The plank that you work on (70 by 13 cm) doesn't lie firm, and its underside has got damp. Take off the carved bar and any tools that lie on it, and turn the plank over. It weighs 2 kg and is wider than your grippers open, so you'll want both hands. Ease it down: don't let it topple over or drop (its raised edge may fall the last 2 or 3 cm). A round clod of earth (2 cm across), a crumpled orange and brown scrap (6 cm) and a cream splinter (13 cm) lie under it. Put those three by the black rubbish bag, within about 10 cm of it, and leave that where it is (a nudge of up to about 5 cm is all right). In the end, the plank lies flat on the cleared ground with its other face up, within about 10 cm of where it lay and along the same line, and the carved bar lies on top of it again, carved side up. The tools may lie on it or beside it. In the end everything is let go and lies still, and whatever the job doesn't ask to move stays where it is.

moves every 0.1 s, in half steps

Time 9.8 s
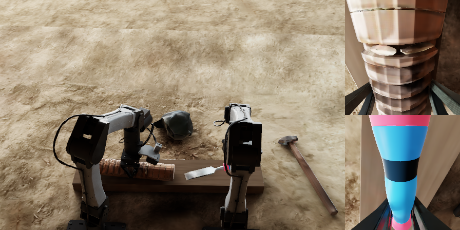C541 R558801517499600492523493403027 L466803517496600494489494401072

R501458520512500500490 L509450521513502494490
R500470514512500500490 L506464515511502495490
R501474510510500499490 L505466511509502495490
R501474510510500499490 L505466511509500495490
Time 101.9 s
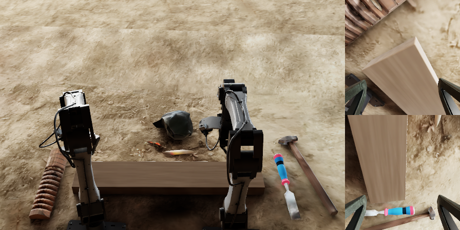C541 R550775524502599514500486599098 L418799525503597477555518581098

R501496506506500499500 L450498480513560490500
R501506508 L450498480513560492500
R501506508 L450498480513560492500
R501504510 L450500480513560492500
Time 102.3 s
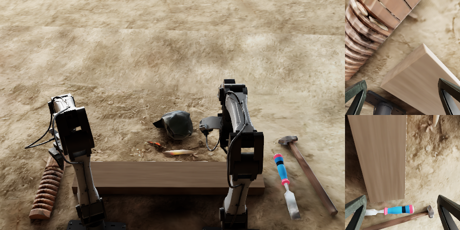C541 R550774524502599515500485599098 L409800522503598483575509566098

R501504510 L450502480513562492500
R499504508 L452502480513562494500
R499504506 L456502482513562494500
R499504504 L456502482513562494500
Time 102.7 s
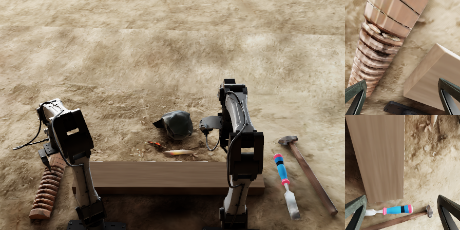C541 R550774524502599516500484599098 L401801518502599488590504544098

R499504504 L458502483513560494500
R499504504 L473500489511546495500
L479500493510542497500
L478500495512540498500
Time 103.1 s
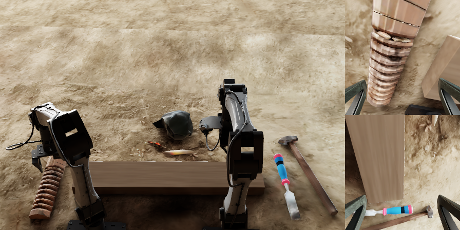C541 R550775525502599516500484599098 L395802516501600490597502526098

L477500493513536496500
L487498494511530495500
L492498499511526495500
L492500501511524495500
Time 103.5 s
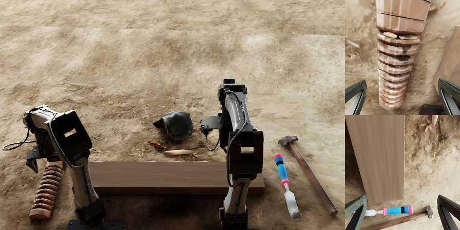C541 R550775525502599516500484599098 L391802514500600492599501510098

L490500501511522495500
L490500499511522495500
L492500501511522495500
L496500501511516495500
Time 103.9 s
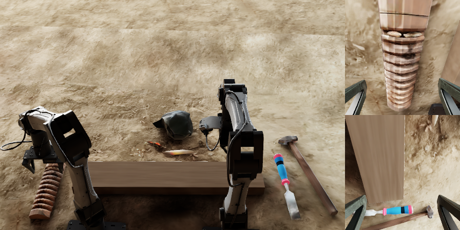C541 R550775525502599515500485599098 L388802513500600494600500501098

L501500504509512495500
L505500505508508497500
L505500507508504497500
L505500507508502497500
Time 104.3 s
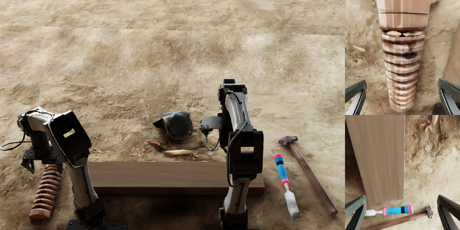C541 R550775525502599515500485599098 L388803513500600495600500498098

L505498507508502497500
L505496505506502497500
L504496502
hold
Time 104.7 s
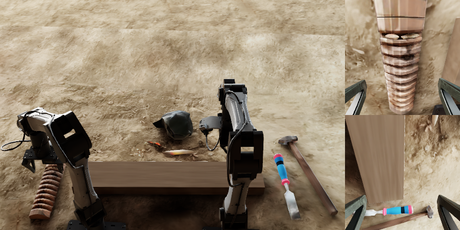C541 R550775525502599515500485599098 L389802514501600498600499497098

hold
hold
hold
L498518500
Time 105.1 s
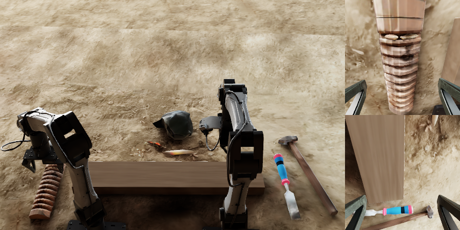C541 R550775525502599515500485599098 L389802514501600498600499497098

L498536500
L501548496
L503550494496502498500
L503548494495502495500
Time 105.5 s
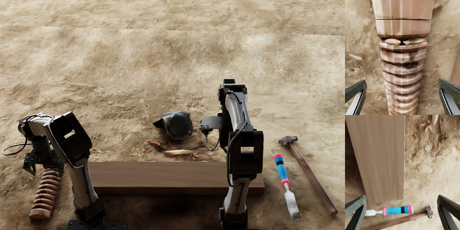C541 R550775525502599516500484599098 L388808514499600501600501497098

L505544495495502495500
L505540495493502495500
L505536495495500495500
L503534494495500495500
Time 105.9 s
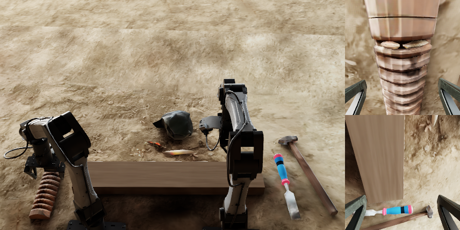C541 R550775525502599516500484599098 L388812514499600501600501496098

L505528495495500495500
L505528495493500495500
L504530497495500495500
L505532495495500495500
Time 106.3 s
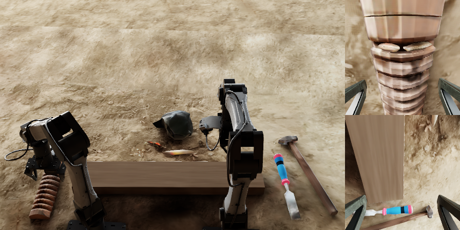C541 R550775525502599516500484599098 L388815514499600501600501496098

L505526495495500495500
L505518495495500495500
L502516496495500495500
L502516496495500495500
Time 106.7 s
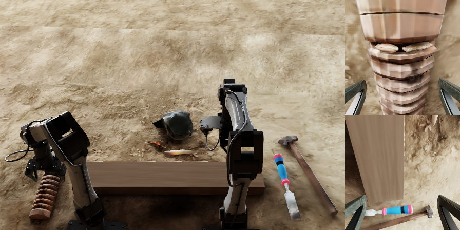C541 R550775525502599516500484599098 L388816514499600500600501496098

L502516496495500495500
L502510498
L500504500
hold
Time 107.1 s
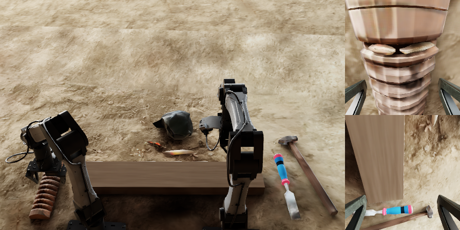C541 R550775525502599516500484599098 L389818513501600498600499496098

hold
hold
hold
hold
L498498502500500500460
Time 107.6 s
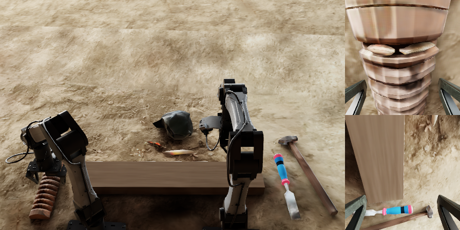C541 R550775525502599516500484599098 L389818513501600498600499496087

L498498502500500500460
L498498502500500500460
L498498502500500500460
L498496504502500502460
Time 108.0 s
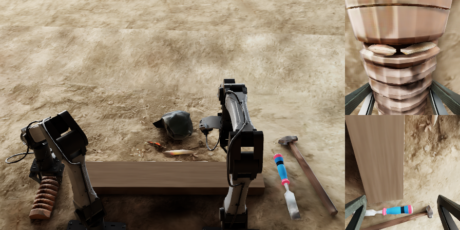C541 R550775525502599516500484599098 L388818513501600498600499496072

L498498504502500500460
L498474502
L500452502
L495430505
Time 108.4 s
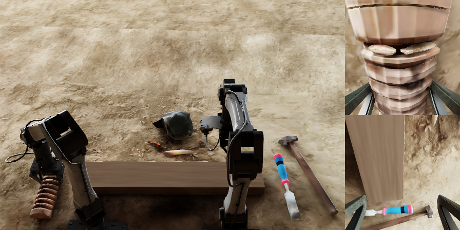C541 R550775525502599516500484599098 L390815512505600495600495496072

L489416511507500507490
L488408513509500509490
L488406513511500511490
L489430511511500511490
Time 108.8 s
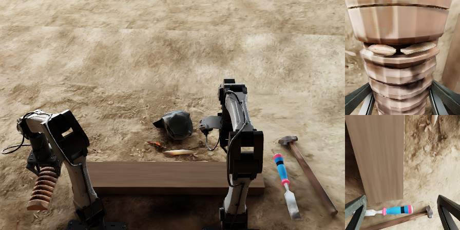C541 R550775525502599516500484599098 L389805513505600495600495496072

L491454509509500509490
L495472505507500507490
L496476503505500507490
L496476503507500507490
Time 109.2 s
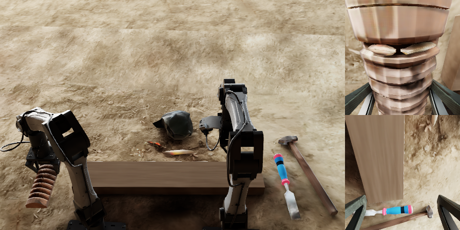C541 R550775525502599516500484599098 L389803513504600496600496496072

L496476503507500507490
L496478503505500507490
L496484503503500504490
L498492502
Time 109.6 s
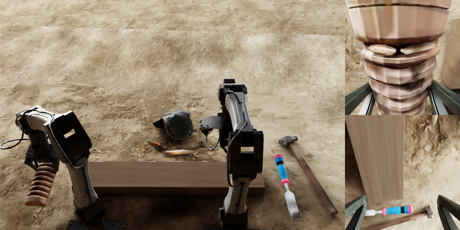C541 R550775525502599516500484599098 L388800514501600498600498496072

hold
hold
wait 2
L522500501500508502490
L544500502500516502490
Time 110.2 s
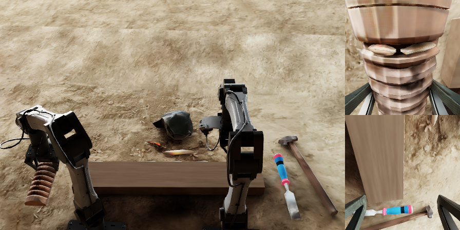C541 R550775525502599516500484599098 L389799514500600499600500495072

L567504498500530500490
L580514492496542498490
L582520490493550495490
L582522490492554497490
